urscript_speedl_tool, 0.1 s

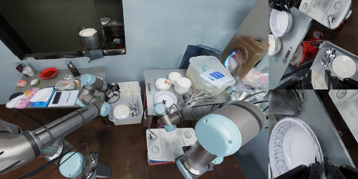R 242 905 513, 28 83 49, -37 56 -74, 11. L -144 736 552, 43 85 31, -68 53 -50, 31. Camera 971, -1 78 62, 100 1 0

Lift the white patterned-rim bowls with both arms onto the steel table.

speedl(in_tool([0.000, 0.006, 0.010, 0.00, 0.00, 0.00]), a=5) # right
rq_move(255) # right
speedl(in_tool([0.000, 0.000, 0.000, 0.00, 0.00, 0.00]), a=5) # left
rq_move(166) # left
